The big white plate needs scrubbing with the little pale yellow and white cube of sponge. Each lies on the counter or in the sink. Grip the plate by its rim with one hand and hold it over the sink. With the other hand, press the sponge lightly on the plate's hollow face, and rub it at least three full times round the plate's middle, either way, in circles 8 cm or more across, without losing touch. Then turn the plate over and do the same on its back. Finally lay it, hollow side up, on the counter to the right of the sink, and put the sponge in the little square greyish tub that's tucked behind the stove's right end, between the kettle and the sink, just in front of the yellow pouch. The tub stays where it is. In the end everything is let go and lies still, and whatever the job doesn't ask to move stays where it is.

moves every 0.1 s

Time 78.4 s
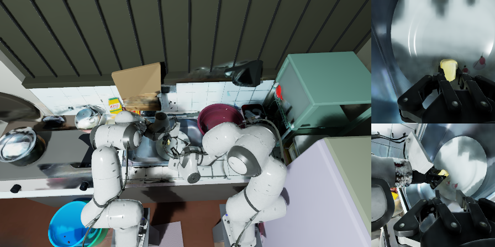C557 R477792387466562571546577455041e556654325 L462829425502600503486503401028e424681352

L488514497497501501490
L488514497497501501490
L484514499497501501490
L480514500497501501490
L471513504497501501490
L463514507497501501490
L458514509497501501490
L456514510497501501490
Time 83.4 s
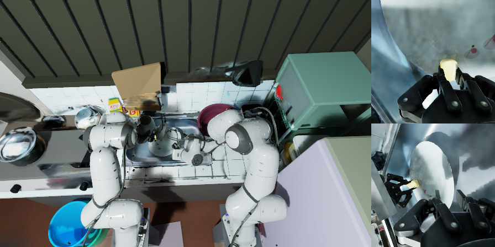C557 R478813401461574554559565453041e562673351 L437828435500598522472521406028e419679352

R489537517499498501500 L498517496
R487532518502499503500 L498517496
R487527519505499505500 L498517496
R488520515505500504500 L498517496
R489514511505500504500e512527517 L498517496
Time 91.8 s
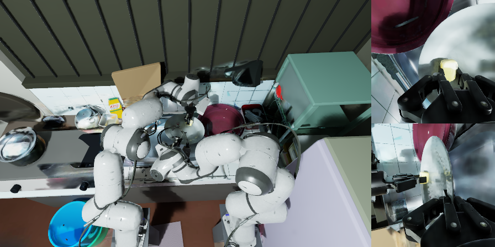C557 R489762393529552580482585451005e556649311 L504766427496599484461484409028e438671342

R501493503503500499495 L496501497
R501494503 L497502497
R501495503 L497503497
R502495503 L498504497
R502496503 L498504496
R502496503 L484504501
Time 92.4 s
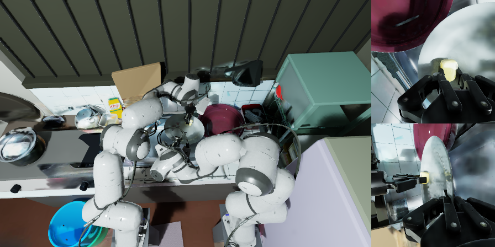C557 R489761393528551581483586452005e556649310 L503765427496599485461485409028e438670341

R502496503 L469504505
R502496503 L466504506
R503496502 L458502499
R503497502 L454501490
R504497502 L459501486497502499490
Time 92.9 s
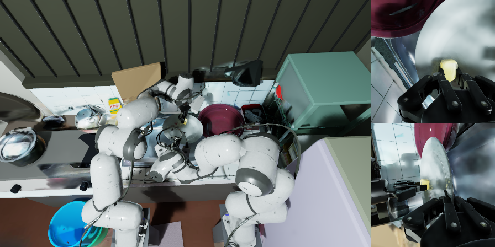C557 R488761393527551582484586452006e556649310 L494764429495599486462486409028e435667339

R506498503 L458499474497502500490
R509498505501503499495 L459497464497502500490
R511499506501504499495 L466498463496502500490
R513499508501504499495 L473496452496501501490
R511499508501504500495 L484496447497501500490
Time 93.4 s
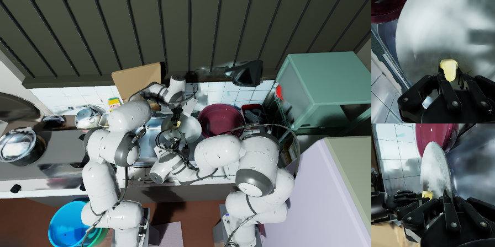C557 R488760392527549583485587453006e555649310 L483761421494599486463485408028e431659330

R508499507500503501495 L492498452497502499490
R505499507500503501495 L504499450497502498490
R503498507 L514500449497502498490
R502498506 L518501455497502498490
R501499506 L529503458496502498490
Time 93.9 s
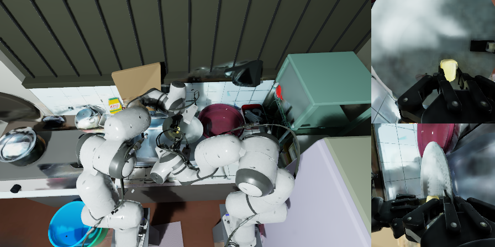C557 R490760392529548583485588454006e555649310 L484758408493599487462485409028e431653319

R499499506 L538505461497501498490
R498499506 L539506467497500497490
R497498505 L547508475497500497490
R495498505 L553510483496500497490
R494498504 L550510488496500497490
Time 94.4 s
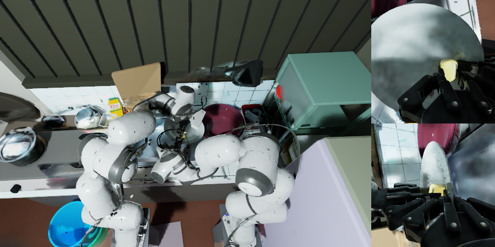C557 R491761393531548582485588455005e555649310 L494758400492599487461485409028e433652317

R493498504 L553513501496500497490
R492498503 L555516513496500497490
R491498503498499502495 L550516517496500497490
R489498502498499502495 L546518526495500497490
R488498501498498502495 L541519535495500498490
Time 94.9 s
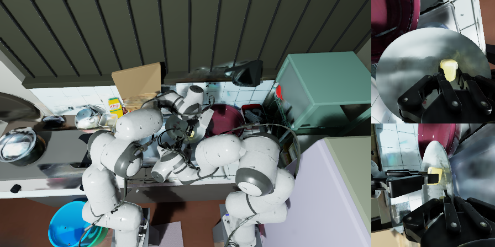C557 R493761394532548582484588455005e556649310 L506760404493599488461486409028e437657324

R487498501498498502495 L534517534495500498490
R487498501498498502495 L523518541496500498490
R487498501498498502495 L514518547496500498490
R488498501498498502495 L509517542497500499490
R488498501498498502495 L497516542497501499490
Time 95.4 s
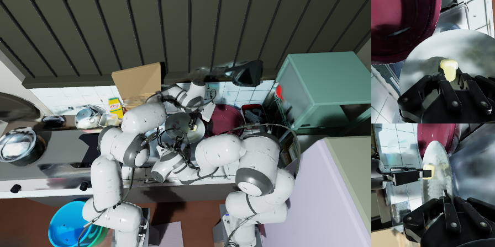C557 R492761394531548582483588455005e556649310 L509762416494599487463485408028e440664334

R491498501 L488515542497502499490
R493498501 L486513536497503499490
R495498501 L476511532497503499490
R497499500 L467509527497503499490
R498499500 L467508521497503499490
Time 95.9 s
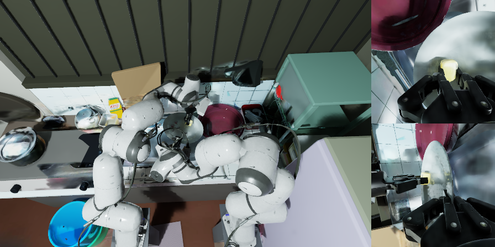C557 R489761393529550582482587454005e556649310 L502763426495599487463486408028e439667338

L461506511496503500490
R501498502 L457503502496503500490
R502498502 L461502496497503500490
R503498503 L460500482497502500490
R504498503 L460498470497502499490
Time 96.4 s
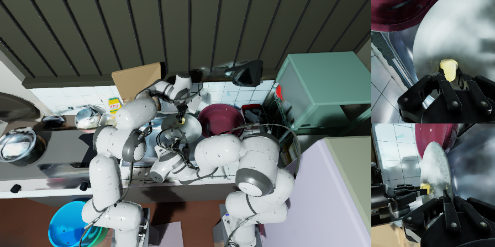C557 R488760393527550582483587453006e555649310 L490762428495599487463486408028e435665337

R506499504 L466499468497502499490
R510500506500503499495 L470497456496502500490
R511500507500503499495 L477496448496502500490
R511500507500503499495 L486497453496502499490
R510500506500503499495 L498498449497502499490
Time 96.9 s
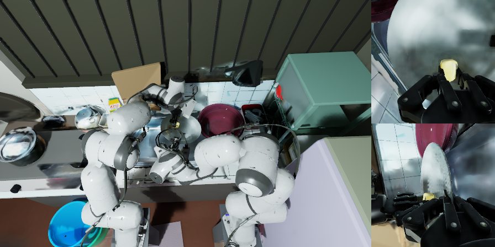C557 R488760392527549583484587453006e555649310 L482759418493599486463485408028e431657326

R509500506 L509499447497502498490
R507501505 L513501453497502498490
R506501505 L524503455497502498490
R504501505 L534504458497501498490
R503501505 L535505463497500497490
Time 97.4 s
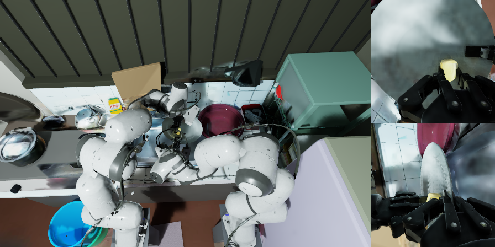C557 R489760393529548583485588454006e555649310 L486758405492599487461485409028e432652317

R502501504 L544508470496500497490
R500500504 L550509477496500497490
R499500503 L548510483496500497490
R498500503 L553513494496500497490
R497500502 L557515506496500497490
